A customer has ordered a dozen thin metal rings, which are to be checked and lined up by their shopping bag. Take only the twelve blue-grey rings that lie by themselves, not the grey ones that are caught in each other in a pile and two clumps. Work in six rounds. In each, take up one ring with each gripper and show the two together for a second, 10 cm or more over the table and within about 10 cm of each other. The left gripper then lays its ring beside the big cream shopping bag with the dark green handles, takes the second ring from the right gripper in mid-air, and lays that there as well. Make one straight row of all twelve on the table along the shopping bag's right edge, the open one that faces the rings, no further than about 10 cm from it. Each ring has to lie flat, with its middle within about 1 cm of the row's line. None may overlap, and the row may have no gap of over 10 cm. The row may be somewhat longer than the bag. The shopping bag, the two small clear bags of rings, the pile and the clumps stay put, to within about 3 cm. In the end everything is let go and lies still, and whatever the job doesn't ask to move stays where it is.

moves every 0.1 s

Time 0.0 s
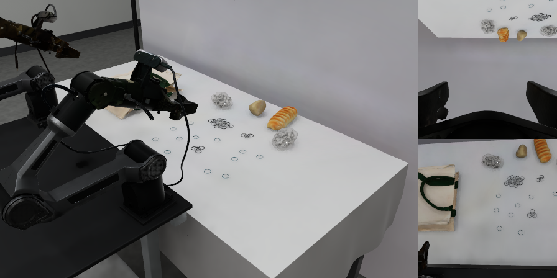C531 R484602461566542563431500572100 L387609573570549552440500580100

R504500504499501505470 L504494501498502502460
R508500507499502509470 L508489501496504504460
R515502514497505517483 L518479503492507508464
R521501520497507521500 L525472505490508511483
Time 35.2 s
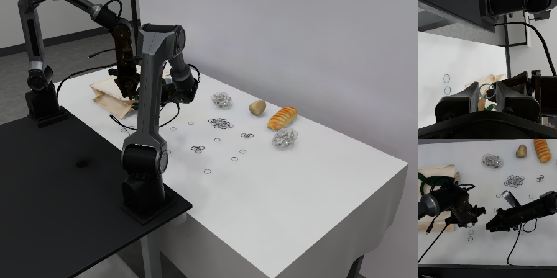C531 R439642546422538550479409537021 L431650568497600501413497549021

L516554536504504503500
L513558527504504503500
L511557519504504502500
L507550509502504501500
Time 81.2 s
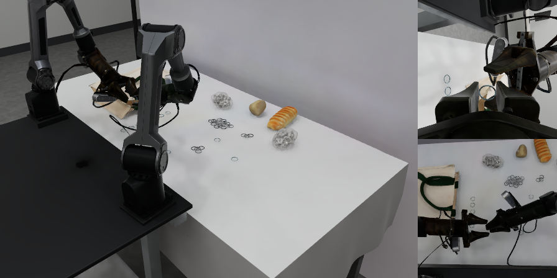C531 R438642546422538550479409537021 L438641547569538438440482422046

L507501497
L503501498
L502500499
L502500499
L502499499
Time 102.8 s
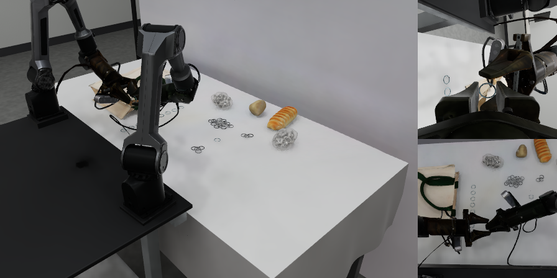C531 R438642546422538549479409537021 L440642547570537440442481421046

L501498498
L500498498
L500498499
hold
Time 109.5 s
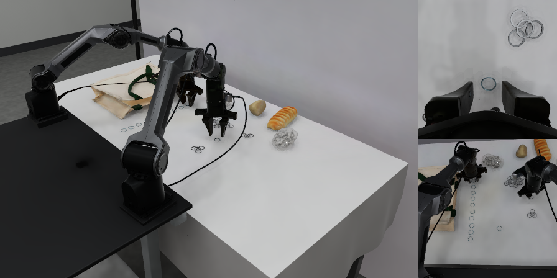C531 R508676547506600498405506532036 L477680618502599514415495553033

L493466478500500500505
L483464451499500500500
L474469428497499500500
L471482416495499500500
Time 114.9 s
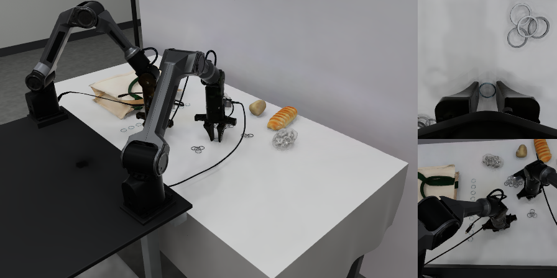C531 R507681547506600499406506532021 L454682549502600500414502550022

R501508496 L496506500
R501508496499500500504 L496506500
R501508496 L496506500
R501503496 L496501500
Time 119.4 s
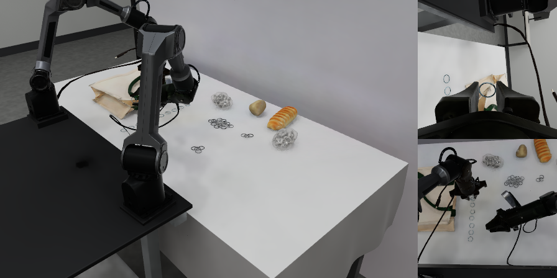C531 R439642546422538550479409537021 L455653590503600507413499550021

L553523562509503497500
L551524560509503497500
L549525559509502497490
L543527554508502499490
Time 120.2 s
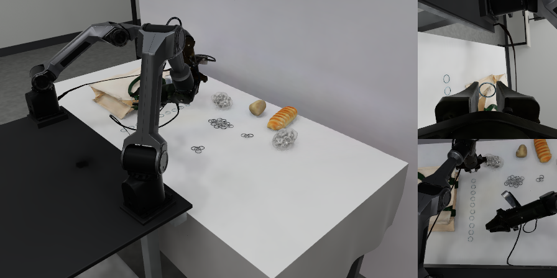C531 R439642546422538550479409537021 L484670623509598520415498553021

L504532509
L499529501500500501504
L499525498
L500516500501500499490
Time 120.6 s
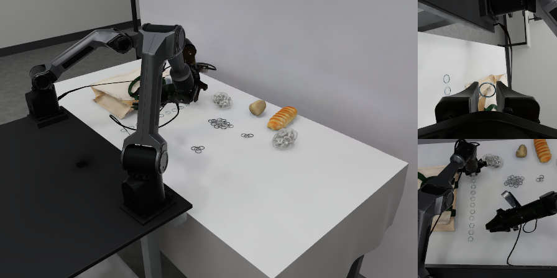C531 R439642546422538550479409537021 L483679623507598518416496553021

L501509501
L502505501501500499504
L501504501
L501504501501499499490
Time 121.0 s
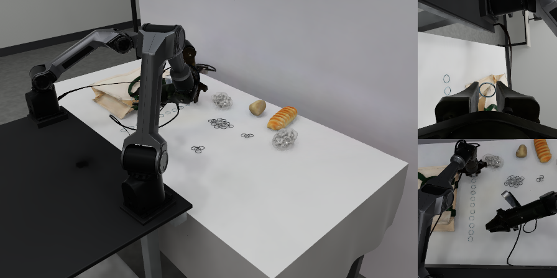C531 R439642546422538550479409537021 L483679623508598518416497554021

L501504501
L501503501501500500504
L500502501
hold
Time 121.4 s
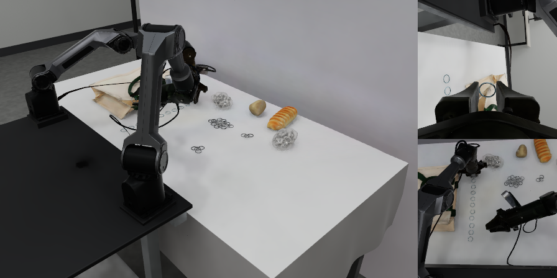C531 R439642546422538550479409537021 L483680623508598519415496553021

L501501500500500500490
hold
L501500500500500500504
hold
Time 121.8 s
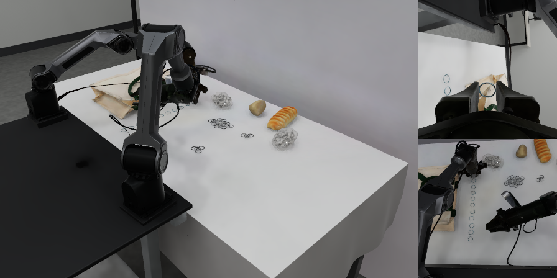C531 R439642546422538550479409537021 L483681623508598519415496553021

L501498500
L500499500500500500490
hold
L500500499500500500514
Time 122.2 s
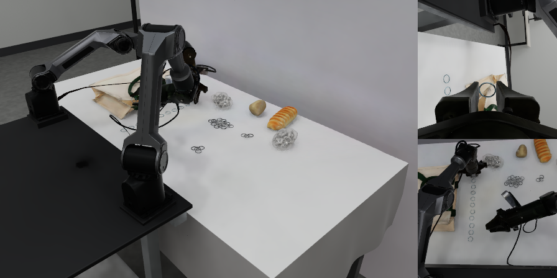C531 R439642546422538550479409537021 L483681623508598519415496553023

L500500499500500500511
L500497500500500500506
L500495499
L495481494
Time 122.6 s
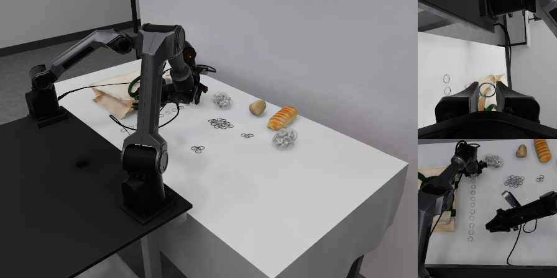C531 R439642546422538550479409537021 L483680623508598519415496553032

L489467488499499500500
L475455469489490499514
L463450453479482497514
L457458444469474496507
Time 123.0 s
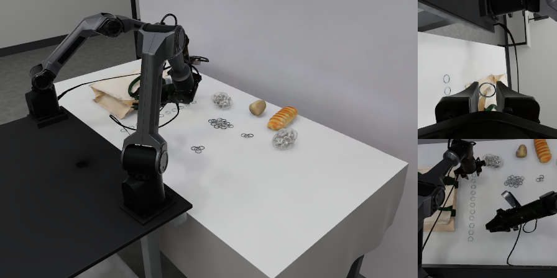C531 R439642546422538550479409537021 L476666613508599508410504544046

L457466444464470496500
L459475448462468497500
L460478451461467498500
L462480452461467497500
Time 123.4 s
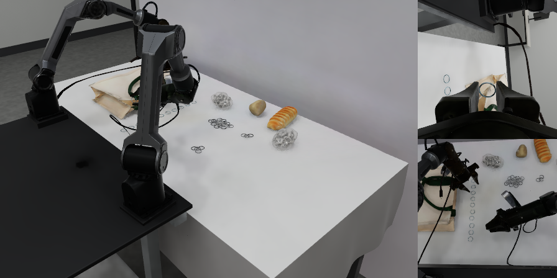C531 R439642546422538550479409537021 L464658598514596477402517510046

L464480452461468497500
L466480450461468496500
L467480451462468496500
L467480450462467495500
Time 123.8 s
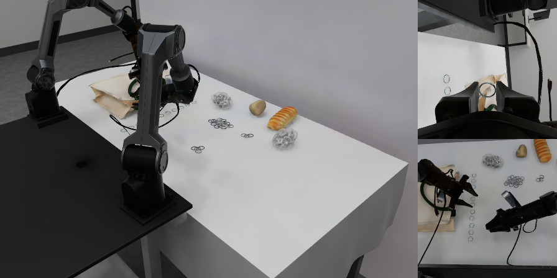C531 R439642546422538550479409537021 L449651579533576444409511461046

L468480450463467495500
L469479448464468494500
L470479446465469494500
L476479448471473495500
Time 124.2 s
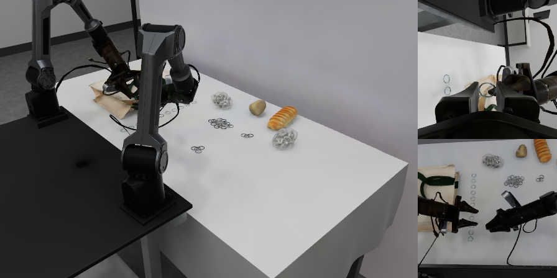C531 R439642546422538550479409537021 L438645560558550436429492430046

L483480449475477495500
L499485460485486496500
L511491468492493496500
L516496483497497497500
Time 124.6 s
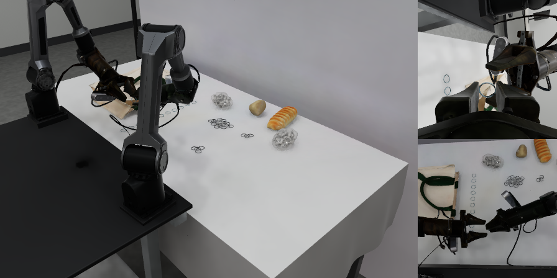C531 R439642546422538550479409537021 L437641547568538438440482422046

L514500493498497498500
L507503499
L504502501
L502501501
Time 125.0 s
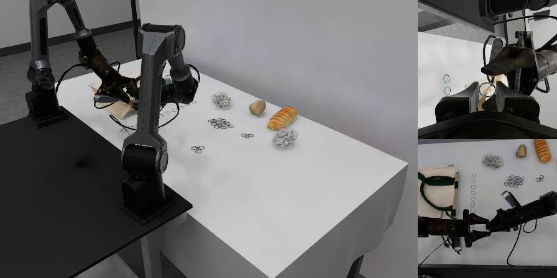C531 R439642546422538550479409537021 L439641546570537438441481422046

hold
hold
L501500500500499499470
L501500500500500500469
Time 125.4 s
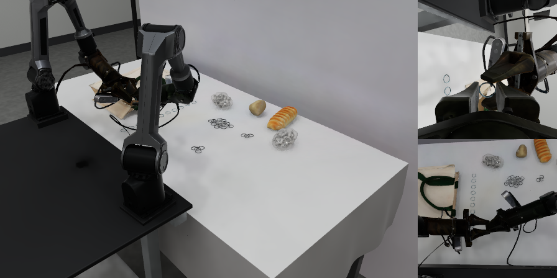C531 R439642546423538551479409537021 L440641546570537439441482421027

L500500499499500500483
L500500500499500500494
L500500500500500500494
L500500500500500500494
L500500500500500500504
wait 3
R500500500500500500515
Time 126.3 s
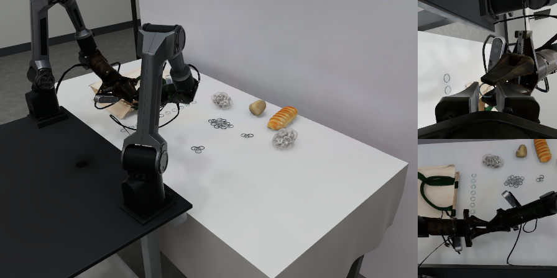C531 R439642546423538551479409537024 L440642546570537439441482421022

R500500500500500500515
R500500500500500500510
hold
hold
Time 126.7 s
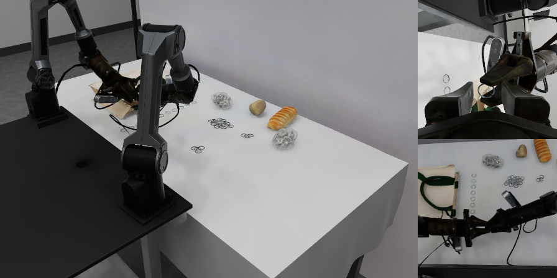C531 R439642546422538550480409537036 L440642546570537439441482421022

hold
hold
R523495485500501498523 L503499523501501500490
R546489469499501496523 L507498546503502500490
R565483454498505485512 L520504560513510501504
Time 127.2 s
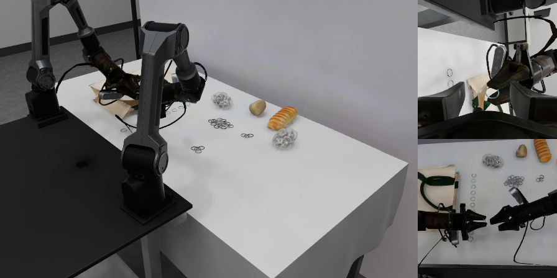C531 R447639541425540552477410536058 L442642556570539440440486421022

R571481447496509475500 L530510560522519503500
R569481445494513465500 L533514553530525505490
R569484447493516459500 L530518549535526506490
R568486449492518456500 L526520544537527506504
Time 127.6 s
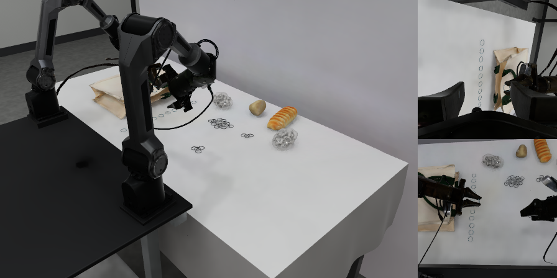C531 R470629524452566558450425543058 L454646575552560439421508440022

R567486451492519455500 L524520542538527506500
R567485450492520454500 L524519543538527505490
R568482449493520454500 L525518544538526505490
R567477446494520454500 L527517546539526504504
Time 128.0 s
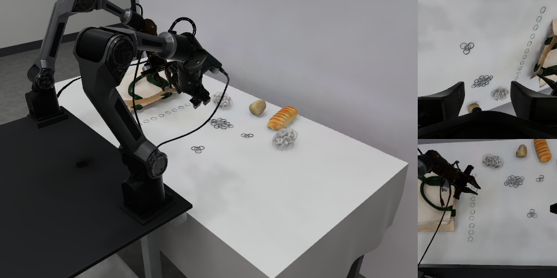C531 R489622507502582557429461559058 L463652588531584457406522475022

R565472445495519454500 L528516547539527504500
R554468449496517460500 L530515549539527504490
R544465455497514466500 L532515552540527503490
R530466465499509478500 L534515555540527503504
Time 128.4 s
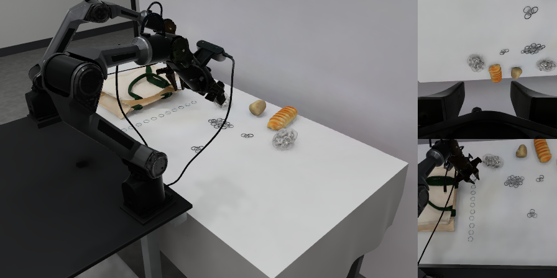C531 R505612490545575549431495572058 L473659604518598488403519515022

R522469472500505487500 L536515558540528503500
R513475483500502494500 L540517560538527502490
R507477493500500497500 L542517562537527501490
R504485499 L537519553525518500504
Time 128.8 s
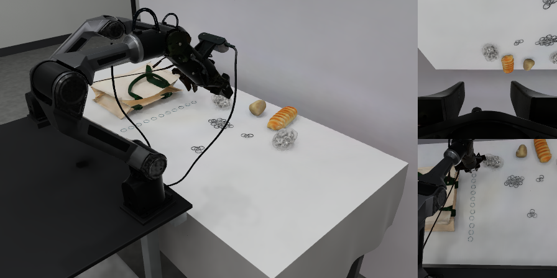C531 R508605484551572546433500574058 L484667622515597520412504548022

R504490500 L531519543514510499500
R504494501 L519521528507504499490
R504494502 L506523516503501500490
R504494503502500498500 L500521507502500500504
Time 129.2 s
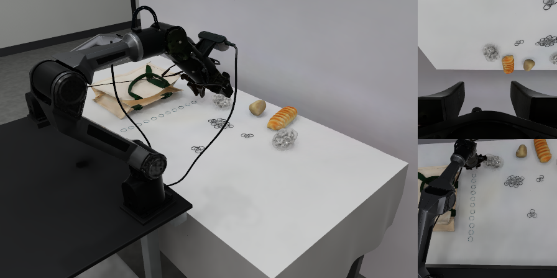C531 R508605483551573546433501574058 L490677629515596525416500554022

R504494503502501498500 L500517504
R504495502 L502506505503500498490
R503496502 L504499506503500497490
R503497502 L503496506503500498504
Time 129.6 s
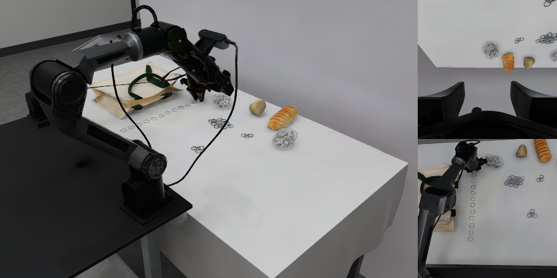C531 R509604484552571547433500574058 L489681629516595525416499554022

R502499501 L503496505502500498500
L502496505502500498490
L502496505
L502496504502499499504
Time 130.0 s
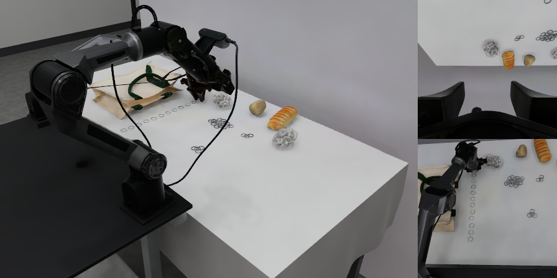C531 R509603484553571547433500574058 L490681629516595526416500554022

L501496504
L501496503501499499490
L501498501
L501498501500500500504
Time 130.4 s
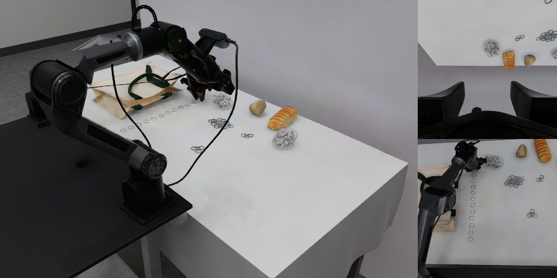C531 R509603484553571547433500574058 L490681630517595527416499554022

hold
L500499501500500500490
L498501499
L498502499500500501504
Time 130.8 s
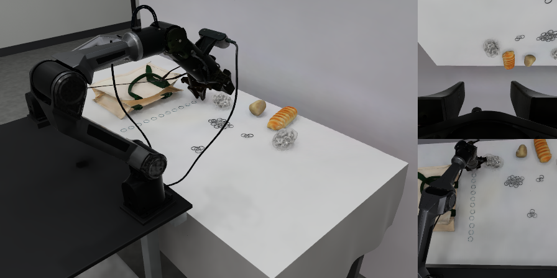C531 R509603484553571547433500574058 L491680630518594528416500554022

L498502499
L498501499500500501490
hold
L500500499500500500504
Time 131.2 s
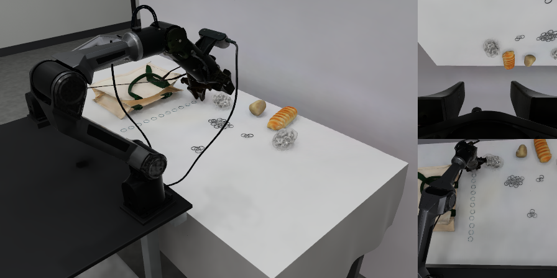C531 R509603484553571547433500574058 L490680630517595528416499554022

L500500500500500500514
L501499500500500500511
L501496500500500499505
L501493500
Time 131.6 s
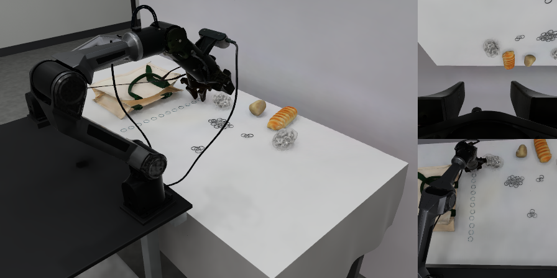C531 R509603484553571547433500574058 L490681630516595527416499554032

L495481494500500499528
L489468489500500499528
L477457476501503497514
L484465478502504496500
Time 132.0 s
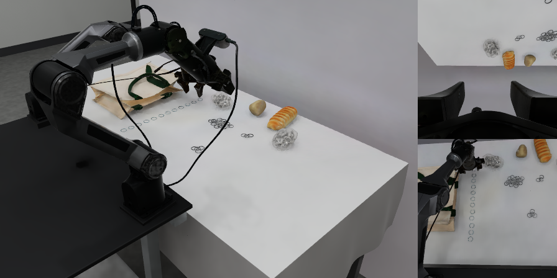C531 R509603484553571547433500574058 L483671626515595526416498554060

L477464469503506495500
L467462460504509494500
L457457452505513494500
L456455450506516492500
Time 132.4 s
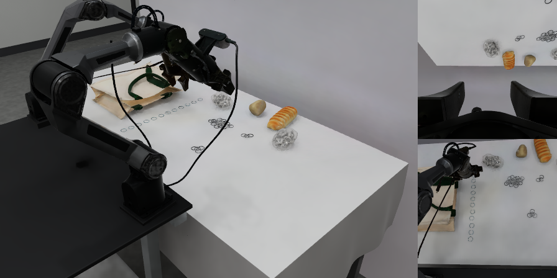C531 R509603484553571547433500574058 L469658612521594528422499563060

L457456450506517491500
L457459451506518491500
L457460451506519491500
L459462453506520492500
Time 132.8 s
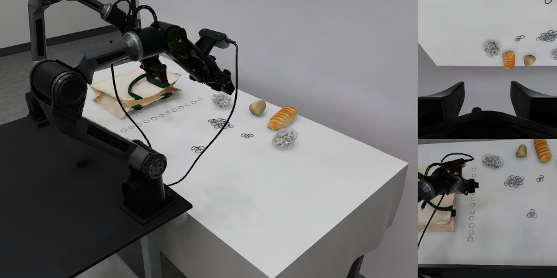C531 R509603484553571547433500574058 L452644596534590528435501576060

L461464455506519493500
L466468461505517494500
L471472465504514494500
L476477471503511496500
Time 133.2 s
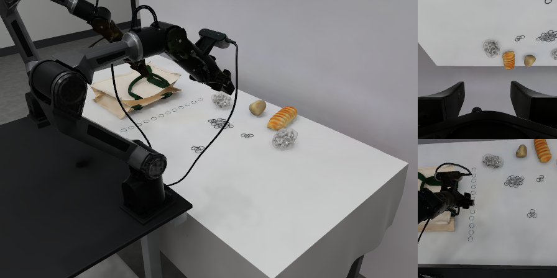C531 R509603484553571547433500574058 L441632584546585527450499587060

L479482476501508498500
L487487484500506499500
L493491490500504500500
L497495494
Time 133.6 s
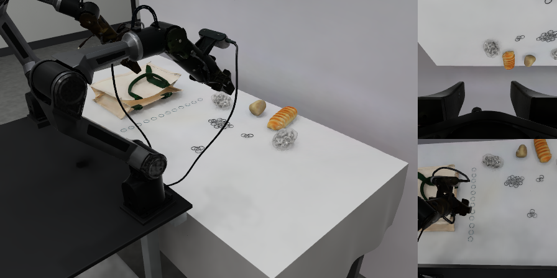C531 R509603484553571547433500574058 L436627580549584526455499589060

L499498496
L501499496
L502499497
L502499497
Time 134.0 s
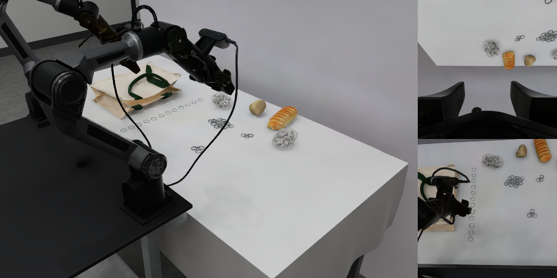C531 R509603484553571547433500574058 L436627579548584525456499590060

L502499498
L502499498
L501499499
hold
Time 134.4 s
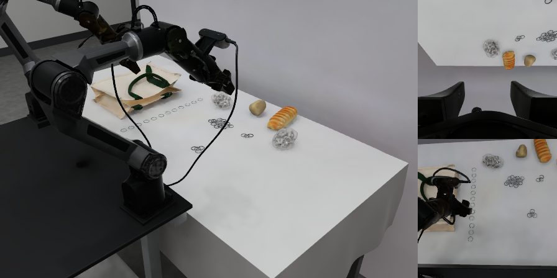C531 R509603484553571547433500574058 L436627579548584525456499590060

hold
hold
hold
hold
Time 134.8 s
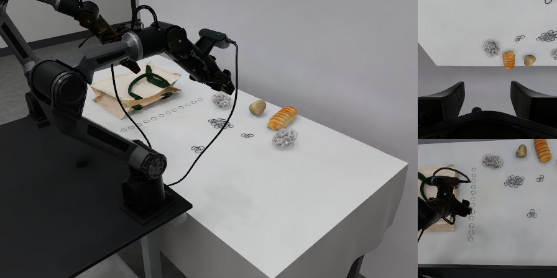C531 R509603484553571547433500574058 L436627579549584525456499590060

hold
hold
hold
hold
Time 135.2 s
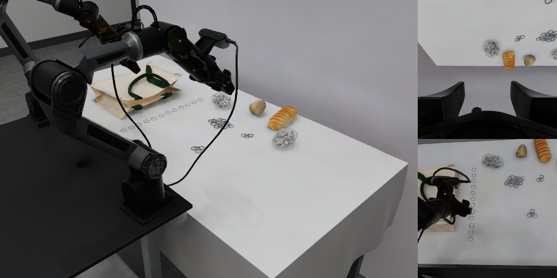C531 R509603484553571547433500574058 L436627579549584525456499590060

hold
hold
hold
hold
